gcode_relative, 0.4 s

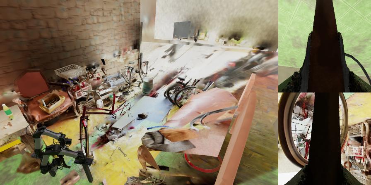R -1 7 459, 85 -5 -52, 7 100 2, 35. L 2 7 512, -57 4 -82, -6 -100 -1, 57. Camera -818 -1054 2013, 84 11 -53, 13 -99 0

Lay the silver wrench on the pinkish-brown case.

T1 G91 G1 X1.3 Y-0.4 Z1.3 A0.1 B0.2 C-0.2 S0.0
T2 G91 G1 X44.7 Y-2.0 Z-3.2 A-0.2 B-5.1 C1.8 S56.9
